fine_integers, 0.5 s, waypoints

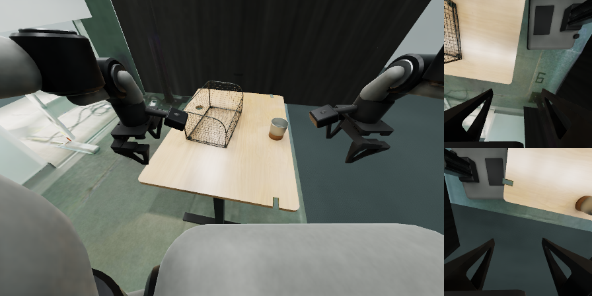R 346 -246 228, -3 2 -100, 100 2 -3, 89. L 345 243 227, 2 0 -100, -100 2 -2, 89. Base. Camera 64 59 513, 70 0 -72, 0 -100 0
34624,-24601,22755,-21722,-22184,93,8868,34515,24254,22692,-21908,22354,-254,8899,0,0,0

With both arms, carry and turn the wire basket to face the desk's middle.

34632,-24615,22753,-21734,-22158,104,8932,34509,24256,22685,-21908,22350,-255,8898,1310,2131,-280
